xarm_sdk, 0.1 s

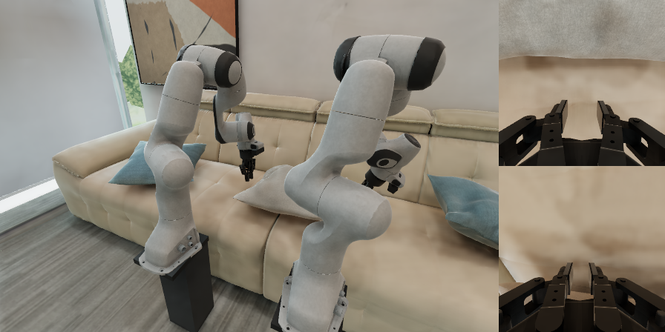R 494 -331 86, 22 37 -90, -97 13 -18, 20. L 490 194 58, -11 -15 -98, -99 6 10, 35. Camera -513 -274 659, 82 38 -44, 42 -91 0
right.set_servo_cartesian([494.5, -331.4, 86.4, -168.7, 23.2, -93.3])
right.set_gripper_position(198)
left.set_servo_cartesian([489.6, 193.7, 58.4, 174.0, -8.9, -92.8])
left.set_gripper_position(351)

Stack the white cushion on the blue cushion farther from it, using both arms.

right.set_servo_cartesian([489.5, -330.8, 86.0, -167.2, 22.8, -93.1])
right.set_gripper_position(196)
left.set_servo_cartesian([483.6, 193.1, 59.5, 175.0, -8.0, -93.4])
left.set_gripper_position(352)
